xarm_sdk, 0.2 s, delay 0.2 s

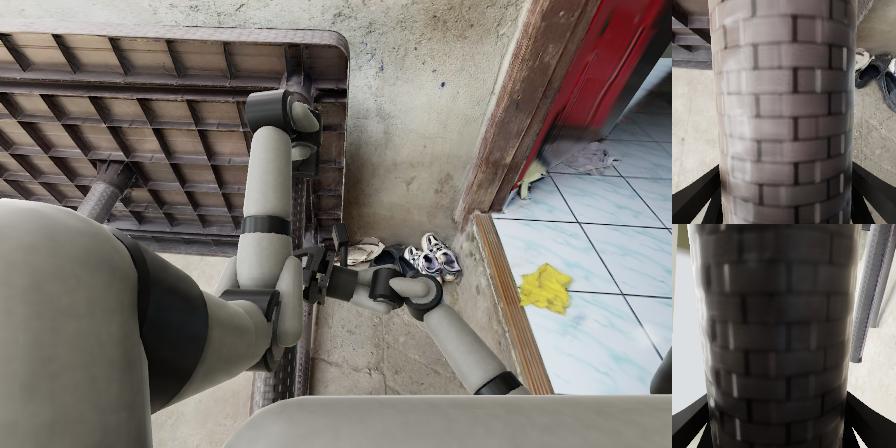R 420 156 656, 21 97 12, 24 7 -97, 63. L 630 153 710, 56 9 -82, 4 -100 -8, 70. Base. Camera 66 59 1124, 70 0 -71, 0 -100 0
right.set_servo_cartesian([420.3, 156.1, 656.1, -82.7, -12.9, -14.1])
right.set_gripper_position(596)
left.set_servo_cartesian([630.1, 153.5, 709.7, -174.1, -34.4, -1.2])
left.set_gripper_position(663)
base.move(0.0, 0.0, 0.0)

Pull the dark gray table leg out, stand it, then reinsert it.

right.set_servo_cartesian([416.6, 157.2, 680.3, -83.6, -9.2, -14.1])
right.set_gripper_position(216)
left.set_servo_cartesian([629.3, 153.6, 722.1, -174.3, -30.3, -1.5])
left.set_gripper_position(282)
